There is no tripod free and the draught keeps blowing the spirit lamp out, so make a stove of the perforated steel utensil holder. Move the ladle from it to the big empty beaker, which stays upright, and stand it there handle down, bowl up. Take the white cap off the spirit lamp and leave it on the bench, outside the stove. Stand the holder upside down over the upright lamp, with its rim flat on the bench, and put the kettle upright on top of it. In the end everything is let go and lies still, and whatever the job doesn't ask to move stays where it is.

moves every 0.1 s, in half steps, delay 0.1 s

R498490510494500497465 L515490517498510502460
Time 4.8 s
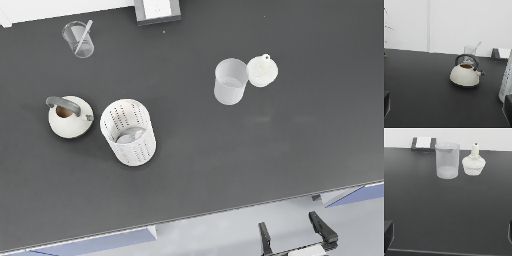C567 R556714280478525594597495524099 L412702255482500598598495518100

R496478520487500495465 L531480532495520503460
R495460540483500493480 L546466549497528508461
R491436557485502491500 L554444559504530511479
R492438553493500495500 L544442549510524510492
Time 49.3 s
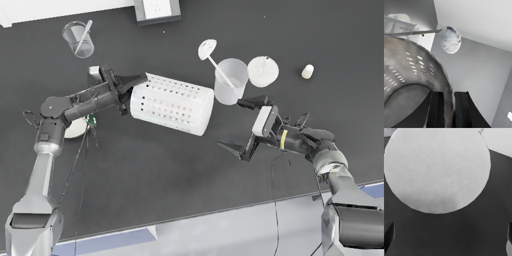C567 R525714340414532541541495591097 L474696361591501542491403522005

L500472500501500486496
L500478500499500486496
L498478502499500486496
R484512497499496504500 L498476502499500486496
R469524494497492508500 L498476502499500486496
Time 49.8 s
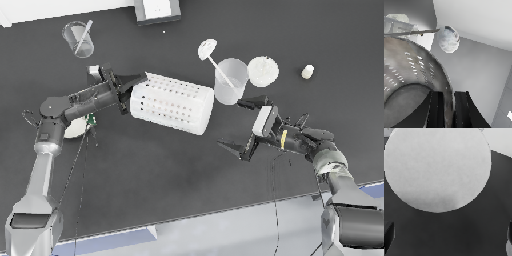C567 R525714340414532540541496591097 L474696361591501542491403522005

R452530497498490510500 L498476502499500486496
R441528501501488508500 L498478502499500486496
R435514508504488509500 L498480502499500486496
R436500515507490507500 L498480500498500487496
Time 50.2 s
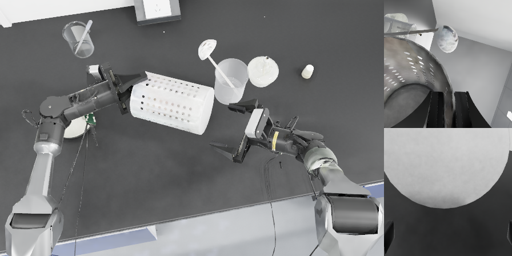C567 R518721340411529535537501593097 L474695361591501542491403522005

R437486521511490508500 L498478500498500487496
R437482521511492506500 L500478500500500488496
R439480519511492506500 L498478500500500488496
R442482518509494506500 L498478500500500488496
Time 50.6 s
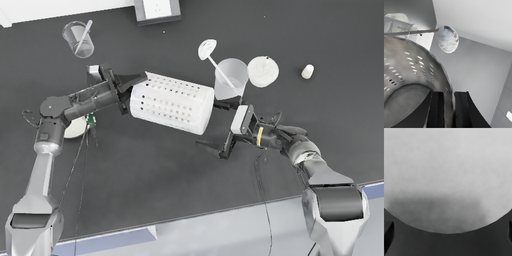C567 R509721343409525532534501594097 L474695361591501542490403522005

R448484517509496504500 L498478500500500488496
R450484517508496503500 L498478500500500488496
R456480516508498503500 L498478500500500488496
R461478515508500503500 L498478500500500488496
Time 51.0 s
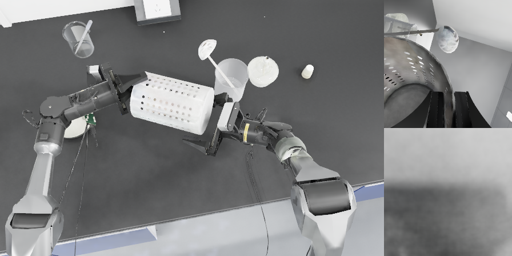C567 R501721345407522530531500595097 L474695361591501542490403522005

R469470513508500503500 L498478500500500488496
R473464511508500501500 L498478502500498488496
R480458509508500501500 L498476502500498488496
R485454505508500501500 L498474502501498486496
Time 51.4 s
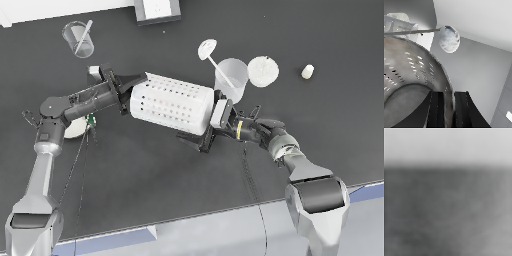C567 R498720347408522532532501595098 L474697361591501541491403523005

R487450504506500501500 L498470502503498486496
R487442504506500501500 L498470502503498486496
R489444504506500501500 L498470502501498486496
R489450502508498501500 L500476502501500486496
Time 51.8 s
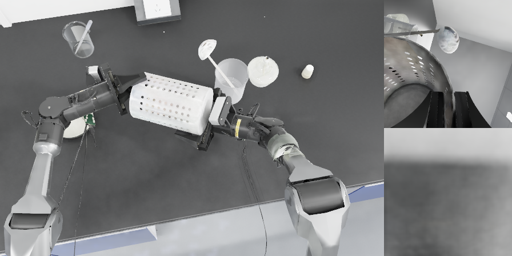C567 R497719348408522532533503594098 L473695361591500542490403522005

R490454500510498502500 L502480502500500488496
R490456500510498502500 L502482502500500488496
R490458498510498502500 L502484502498500487496
R490460498510498502500 L502484502498500487496
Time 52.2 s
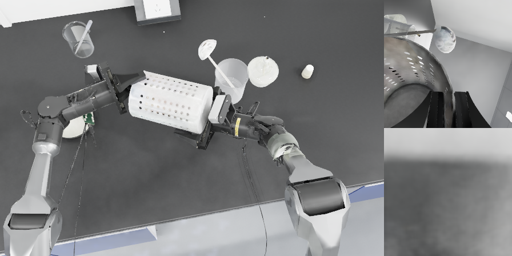C567 R497718348408522532533503594098 L473694361591500542490403521005

R492464501510498502500 L502486502498500487496
R494470499508498501500 L502490502498500489496
R494478499506498501500 L502494502498500489496
R494484497 L502498500498500491496
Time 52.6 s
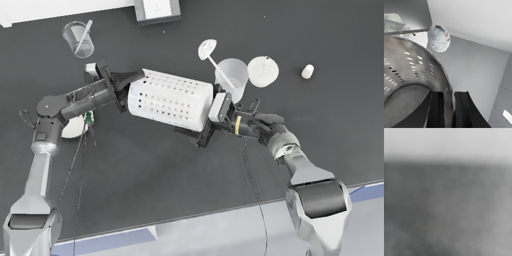C567 R497715348408522533534501594098 L473692361590498543488403521005

R494488497 L502498500498500491496
R494490497 L502500500498500491496
R494492497 L504496501497500493496
R494492497 L504494501499500494496
